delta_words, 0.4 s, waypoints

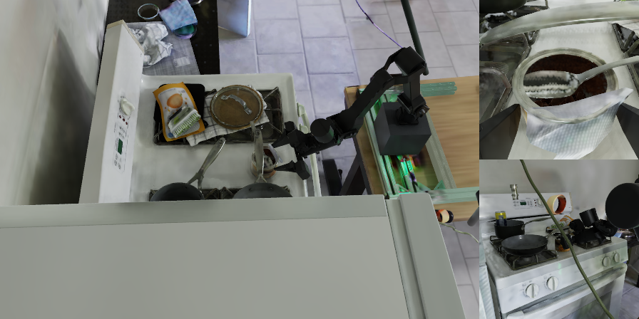R 110 1246 726, -90 42 -15, -16 -1 99, 73. Camera 1301, 0 87 50, 100 0 0

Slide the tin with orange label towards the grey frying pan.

R right 17 down 1 near 9 tipnear 1 cw 2 close 5
